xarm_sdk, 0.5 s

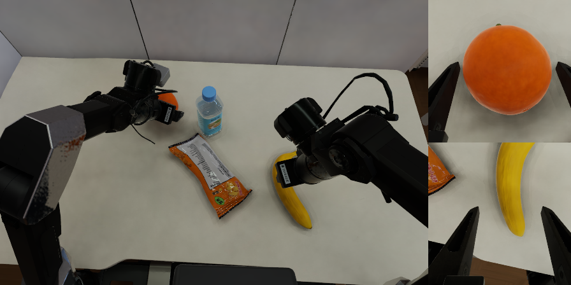R 250 -150 111, 17 5 -98, 29 -96 0, 62. L 453 162 37, 57 -21 -80, -36 -93 -1, 96. Camera 56 10 665, 43 2 -90, 5 -100 0
right.set_servo_cartesian([250.2, -149.6, 111.4, -179.9, -10.1, 16.7])
right.set_gripper_position(539)
left.set_servo_cartesian([452.9, 162.1, 36.9, -179.2, -37.3, -21.4])
left.set_gripper_position(840)

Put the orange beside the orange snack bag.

right.set_servo_cartesian([250.3, -149.7, 111.3, -179.9, -10.1, 16.6])
right.set_gripper_position(543)
left.set_servo_cartesian([459.3, 161.5, 30.1, -179.3, -37.7, -20.6])
left.set_gripper_position(413)
